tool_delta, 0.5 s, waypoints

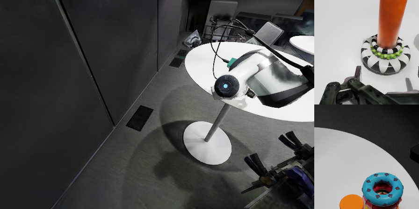R 428 407 495, 64 50 59, 68 0 -74, 88. Camera 452, 0 73 68, 100 0 0

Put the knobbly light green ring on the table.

R524506560500500500500
